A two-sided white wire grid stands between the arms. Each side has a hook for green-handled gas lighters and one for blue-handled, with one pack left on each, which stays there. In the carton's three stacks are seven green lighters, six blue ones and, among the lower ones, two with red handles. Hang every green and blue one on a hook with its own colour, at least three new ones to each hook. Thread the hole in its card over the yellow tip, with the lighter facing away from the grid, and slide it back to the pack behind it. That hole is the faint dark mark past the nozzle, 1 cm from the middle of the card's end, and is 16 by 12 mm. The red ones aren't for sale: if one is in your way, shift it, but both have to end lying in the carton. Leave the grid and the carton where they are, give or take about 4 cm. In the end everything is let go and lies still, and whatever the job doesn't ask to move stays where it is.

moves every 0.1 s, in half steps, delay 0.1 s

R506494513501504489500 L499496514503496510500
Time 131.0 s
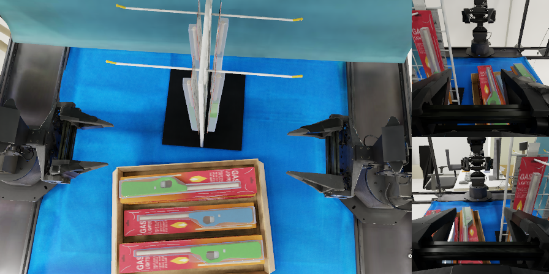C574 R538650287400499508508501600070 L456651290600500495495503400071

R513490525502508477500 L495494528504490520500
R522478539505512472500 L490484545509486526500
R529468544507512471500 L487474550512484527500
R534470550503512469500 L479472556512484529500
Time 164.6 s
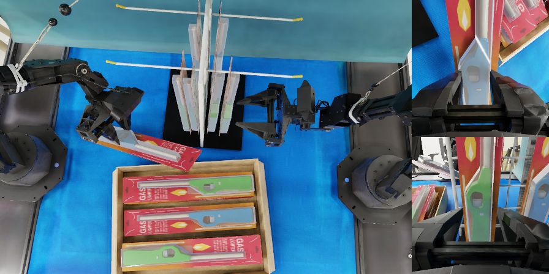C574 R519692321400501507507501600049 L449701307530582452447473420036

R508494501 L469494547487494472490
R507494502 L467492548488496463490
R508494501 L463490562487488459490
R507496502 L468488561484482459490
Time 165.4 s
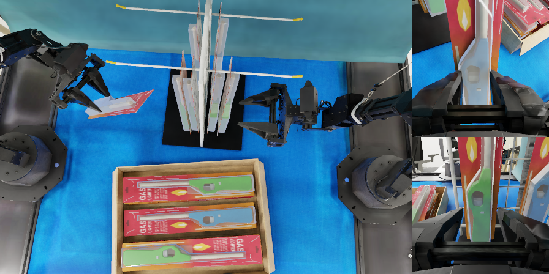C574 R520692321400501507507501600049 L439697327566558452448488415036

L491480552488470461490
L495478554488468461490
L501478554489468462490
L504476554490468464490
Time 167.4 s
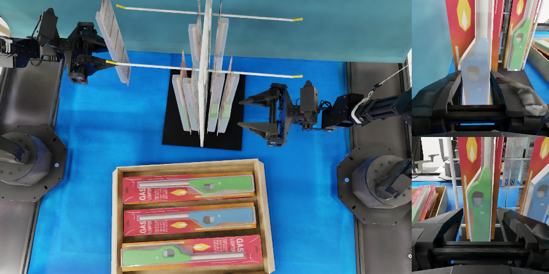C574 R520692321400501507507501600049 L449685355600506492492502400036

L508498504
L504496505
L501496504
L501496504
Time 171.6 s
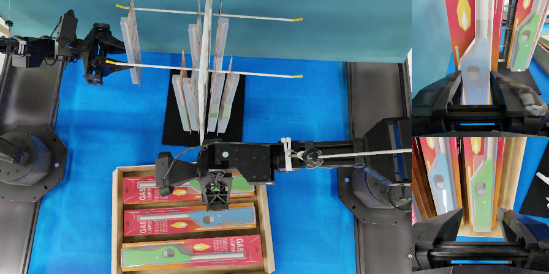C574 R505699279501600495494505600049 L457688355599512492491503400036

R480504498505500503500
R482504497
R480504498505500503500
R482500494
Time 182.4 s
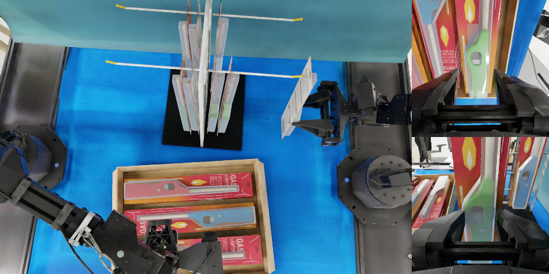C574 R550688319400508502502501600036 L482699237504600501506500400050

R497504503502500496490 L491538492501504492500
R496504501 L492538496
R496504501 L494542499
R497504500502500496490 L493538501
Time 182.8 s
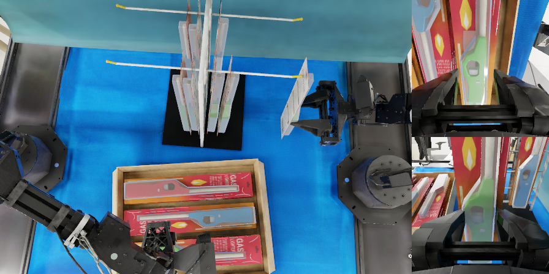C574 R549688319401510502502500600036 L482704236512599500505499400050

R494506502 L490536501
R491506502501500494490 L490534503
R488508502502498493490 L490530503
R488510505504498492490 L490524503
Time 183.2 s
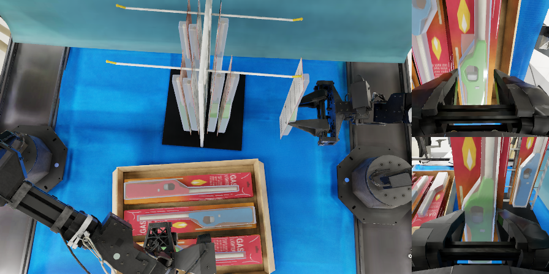C574 R548689319401512501501500600036 L483707236512599500505499400050

R493506504 L490520503
R491504505 L488520502
R488502505 L490520503
R485502504 L488516502
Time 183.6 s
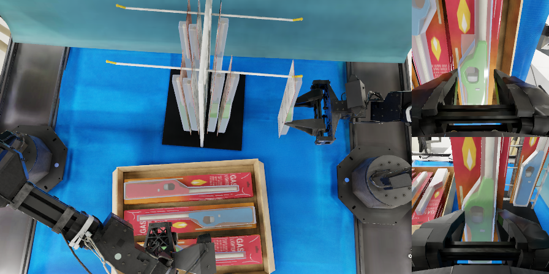C574 R546690320401515500500499600036 L482709236511599500505500400050

R486502502 L494508499
R491502502 L497504500
hold
hold
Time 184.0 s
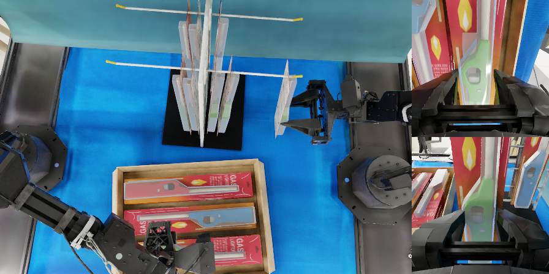C574 R544690320401515500500500600036 L482710237510599501505500400050

hold
hold
hold
hold
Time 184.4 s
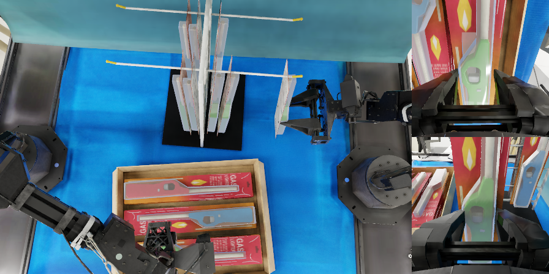C574 R544690320401515500500500600036 L482710236510599501505501400050

R470500502500502503490 L500498500499500498460
R440502503499504506490 L499498498499500498460
R442502499499502506490 L498500501500500500465
R439502502499504508490 L500500500500500500465
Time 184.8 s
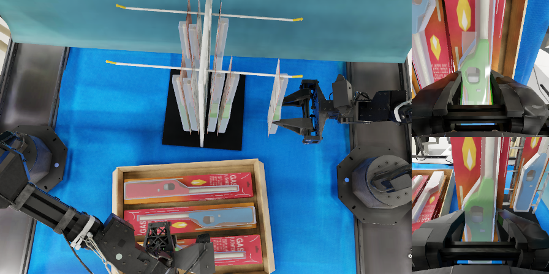C574 R538691320401513501501500600036 L482710236510599501505500400036

R431500508499506511490 L500500500500500500465
R446500504499504508490
R442500502501504510490 L498470501
R433500507500506513490 L500440500
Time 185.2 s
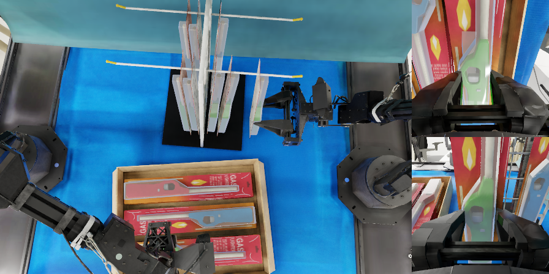C574 R527691321400509504504500600036 L481710237510599501505501400036

R429500502500506513490 L500420518492504499490
R435500500500504513490 L503406531481508495490
R454500502499504508490 L505420537479508494490
R473498502 L499442558479508494490
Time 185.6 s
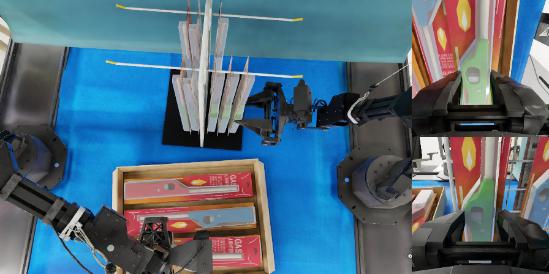C574 R516691322400501508508500600036 L480700239509600496500496400036

R483500501 L490452566476510494490
R489500499 L490458566474508493490
R494500499 L488464570474506491490
L482470572474508491490
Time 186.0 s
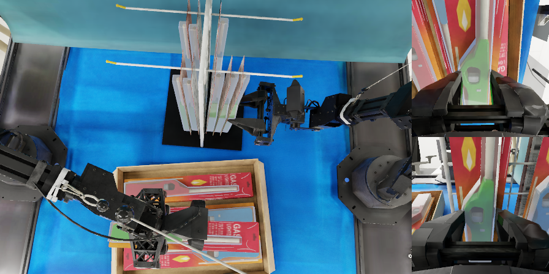C574 R513691323400500509509500600036 L478693249510598482493483402036

L478472573474508488490
R500500497501500502515 L474476574473506486490
R500500497501500502515 L471482574474504485490
R500502497500498500513 L471486568477502485490
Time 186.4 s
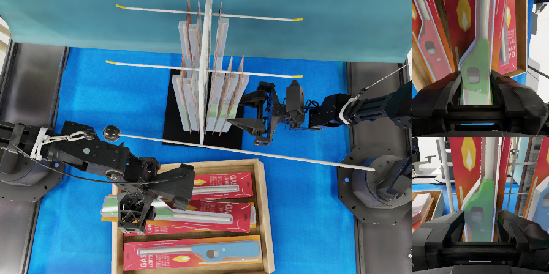C574 R512692323400500509509500600042 L473689262515593467484469406036

R529498494 L469490565477500482490
R556498495 L464494566476500481490
R564496499 L469496557479500484490
R554498486496496495500 L467500557479498481490
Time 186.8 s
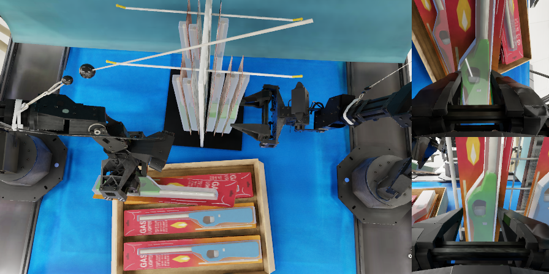C574 R518692321400501507507501600050 L466688276524586454477459412036

R543506467489486491500 L460504555478500477490
R529508466489484491500 L468504545482498481490
R516512463487482485500 L465506545480494480490
R507516452483478480500 L458510546478496474490
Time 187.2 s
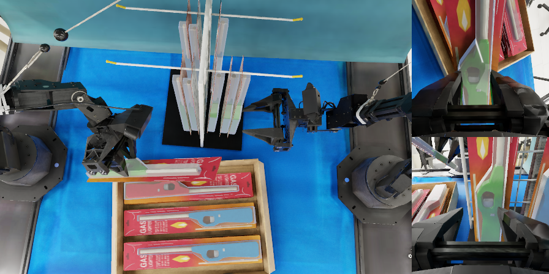C574 R523694316400506499499506600050 L459688284533578447471455416036

R503512463488484486500 L470506536480496480490
R501512460489482483500 L470506533481492477490
R496512449485476479500 L462508529479494468490
R491512442485472476500 L457510536478488464490
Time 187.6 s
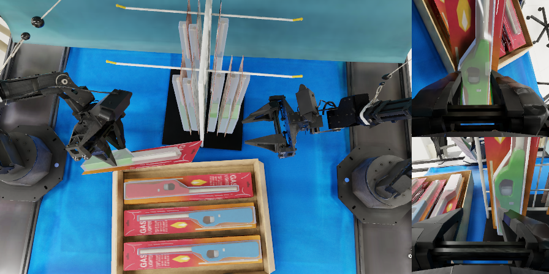C574 R523697309402516486489517598050 L452690290544567441463453420036

R488510439487470475500 L460510536476482462490
R486506439488470473500 L465510530481480461490
R483504439490472472500 L468512527482478463490
R481500437493472470500 L472512526483474464490
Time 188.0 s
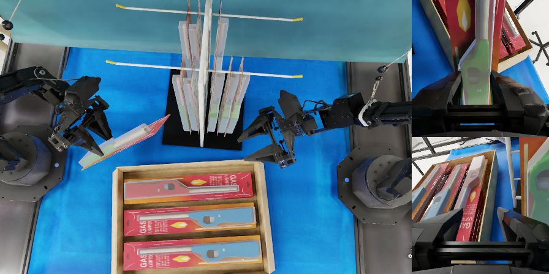C574 R521700298410529467476531592050 L444691297563550440459456420036

R481500440496472470500 L476510525483470464490
R480496441498474470500 L482506525489468465490
R478496443501474467500 L488500526492468465490
R474490444507476468500 L496494529496468467490
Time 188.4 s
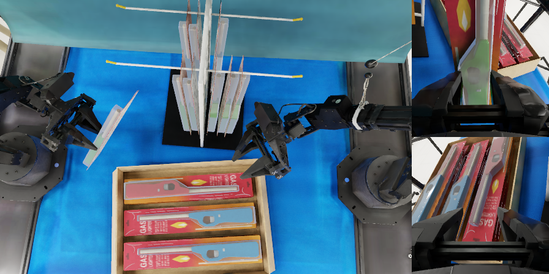C574 R518702286425545451470543585050 L439693302580533450462463415036

R471486443510478468500 L500488534499468467490
R466482447513480468500 L506482542503468469490
R463478450517480470500 L509478548507468471490
R461478457520484471500 L512474552512470471490
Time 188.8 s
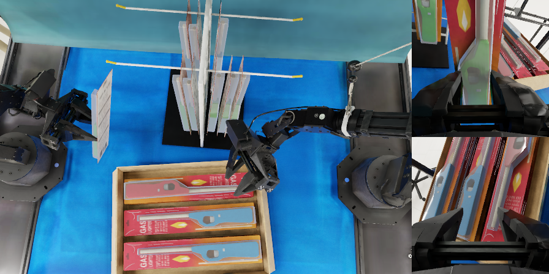C574 R513701276445562444470548582050 L439691309592519466472474408036

R459482461521486469500 L515472555515472474490
R460484468524488469500 L516472557516476476490
R462484470527490470500 L518472556516478479490
R465486474528494471500 L522472554517482483490
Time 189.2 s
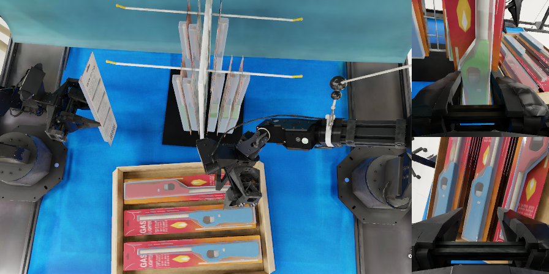C574 R507700268468580449475544586050 L442686319598508484485491402036

R468486474532496473500 L524472550518486485490
R472488479533498475500 L531488537515492496490
R476488481533500477500 L537502526511496504490
R482494484535502479500 L527504517505500503490
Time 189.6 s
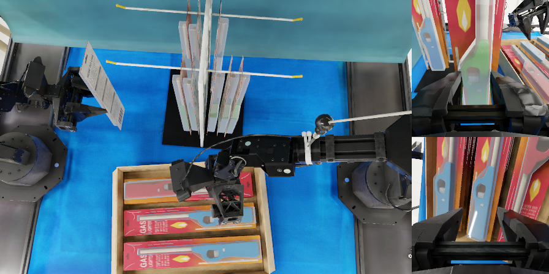C574 R504699264484591463481534592050 L446684324599506490490500401036

R484496487536504480500 L513500510
R487500487536506483500 L503498510
R490504488535508486500 L502498509
R491508492526506494500 L502498509
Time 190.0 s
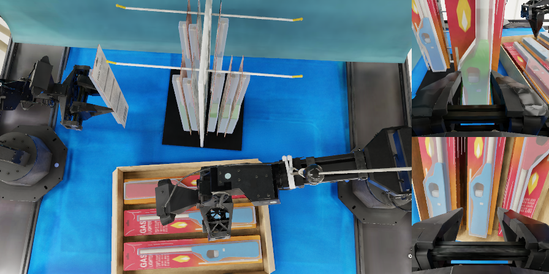C574 R504702261499599487490513599050 L448685325599508489489502401036

R491510495516502497500 L502498509
R490506501511502501500 L502498506
R490504501507502502500
R490504498507502502500
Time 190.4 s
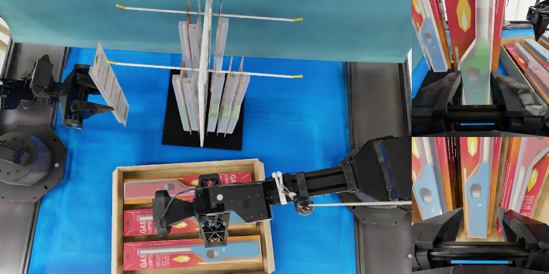C574 R504705261503600495491505599050 L448685326599507490490502401036

R490504498507502502500
R492504496507502502500
R490498498
R490492498
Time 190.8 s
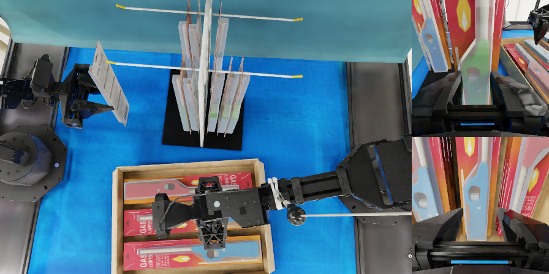C574 R504708261505600499492502600050 L449685326599507490490501401036

R487486497499500506500
R489488499499500506500
R490488498499500506500
R490488498499500506500
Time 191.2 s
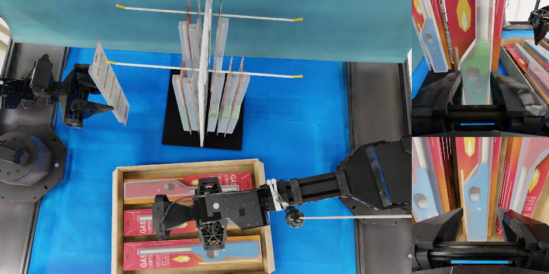C574 R504708261505600499492501600050 L449685326599507490490501401036

R492490499
R494490499
R496492498
R497492500
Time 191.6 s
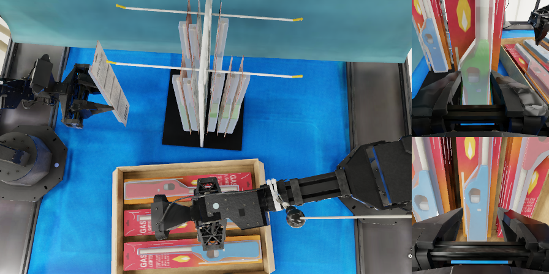C574 R503707261504600499492501600050 L449685326599507490490501401036

R499494498
R499494498
R498494501
R498494501
R500496500
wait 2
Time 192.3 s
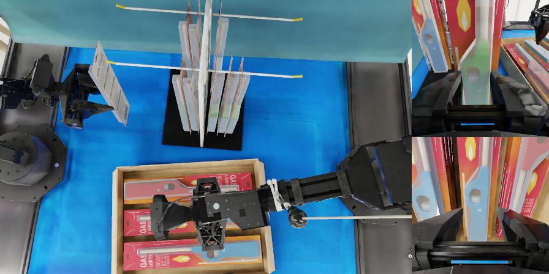C574 R503707260503600499492501600050 L449685326599507490489501401036

hold
hold
R502524499500504500500 L503502500501500504490
R500548497500506500500 L506504501501498510490
R503544497 L504502502501500507490
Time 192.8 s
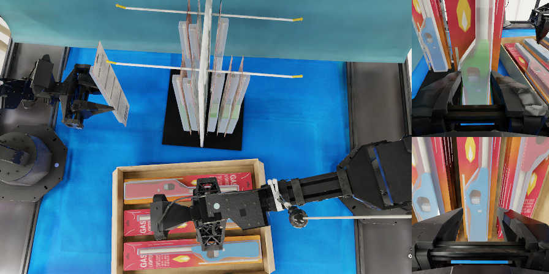C574 R502707260501600499493501600050 L449685326599509490490501401036

R507552496 L504500502
R509560498 L505500503500500503490
R509562498501500494500 L507502505
R509548498 L505500503
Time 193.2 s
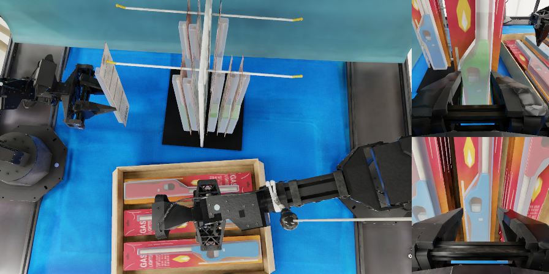C574 R501712260499600499495501600050 L450686326599512489489502401036

R510542499501500494500 L505500503501500502490
R508538501499500493500 L508504504501500504490
R509534498499500493500 L511506504501500507490
R510530499501500494500 L514508504501500507490
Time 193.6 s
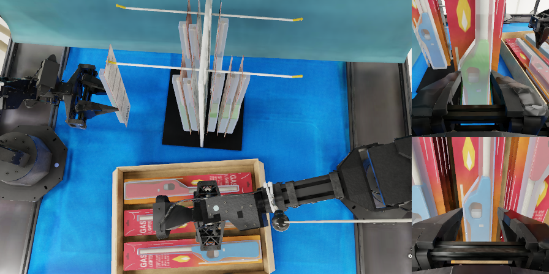C574 R501716260499600498495502600050 L451687326598514489489502401036

R510526502501500494500 L509504505
R510526502502500493500 L511500504
R511524501502500493500 L514498504
R510522502501500494500 L517498502
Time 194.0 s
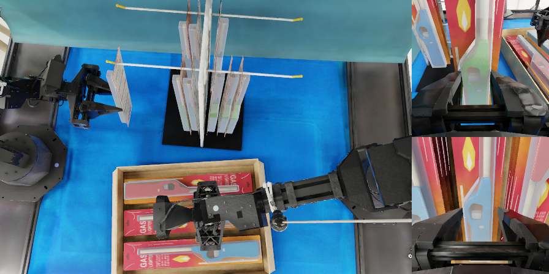C574 R502717260500600498495502600050 L453688326598516489489503401036

R508518501 L515498503
R503510500 L509500505
R501506502 L504500505
R503504500 L501500504
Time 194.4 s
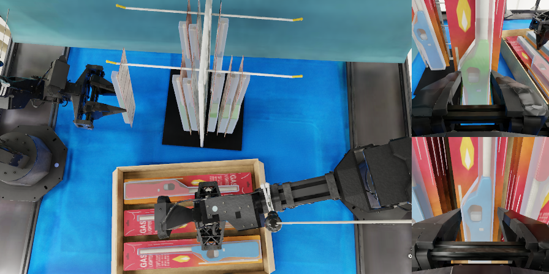C574 R502719260501600499495502600050 L455688325598516489488502401036

L501498504
L501498504
L501500504
hold
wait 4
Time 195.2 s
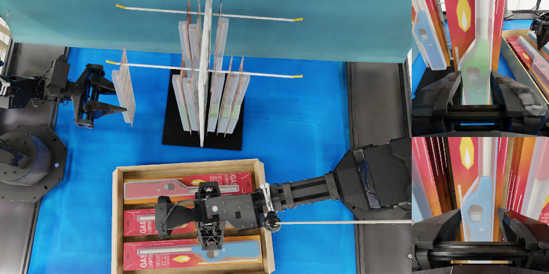C574 R503719260502600498495502600050 L455688326598516489489502401036

R498500501500500500460 L530500498500500497490
R500498500500500500460 L560500494499500493490
R500498500500500500464 L559500490501502494490
R498500501500500500465 L563500491499500493490
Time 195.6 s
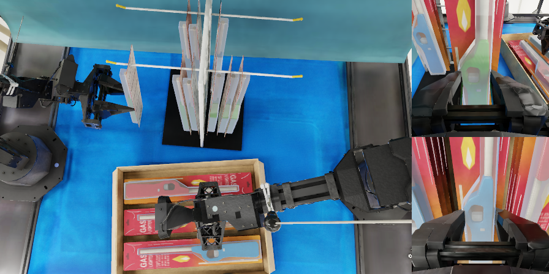C574 R503719260502600498495502600036 L462688325598514488488501401036

R500500500500500500465 L570500496501496489490
L556500495501498492490
R500470500 L559498495501498489490
R500438500 L568498498501496486490
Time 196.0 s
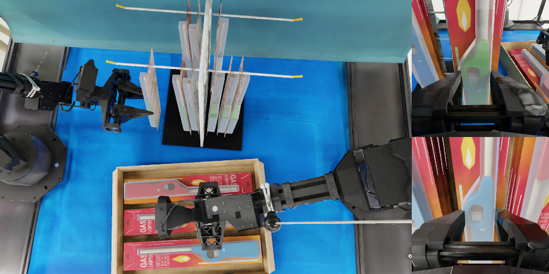C574 R503719260502600498495502600036 L472688324599509490490501401036

R496442498 L550496495499498490490
R494426505496496508490 L545496494501498492490
R499414511495494509490 L545494501502496490490
R499414514493494511490 L543494495501498489490
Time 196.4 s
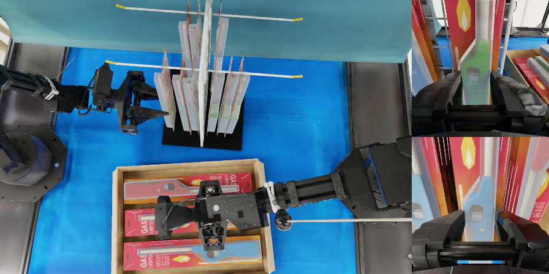C574 R505712260504600498494502600036 L481689324600504492492501400036

R514432532486490514490 L530494496501498492490
R528448549480486517490 L517492499503500495490
R531460550483488517490 L513492500
R539472553483490517490 L506492501
